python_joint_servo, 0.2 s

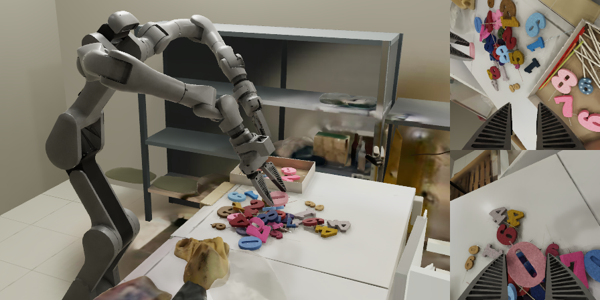R joints 56 -52 -125 -103 154 -3 -42, 659 -190 124, 52 10 -85, -29 -91 -29, 65. L joints -93 82 162 -135 23 5 -31, 528 155 198, 56 -38 -73, -36 68 -64, 44. Camera 1018 -1670 832, -32 88 -34, 94 34 0
right.servo_j([0.972, -0.916, -2.187, -1.796, 2.685, -0.060, -0.729])
right.gripper.move(0.065)
left.servo_j([-1.630, 1.427, 2.832, -2.354, 0.396, 0.082, -0.546])
left.gripper.move(0.044)

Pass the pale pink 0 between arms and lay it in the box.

right.servo_j([0.953, -0.970, -2.134, -1.888, 2.698, -0.013, -0.704])
right.gripper.move(0.061)
left.servo_j([-1.550, 1.418, 2.866, -2.479, 0.543, 0.257, -0.471])
left.gripper.move(0.045)
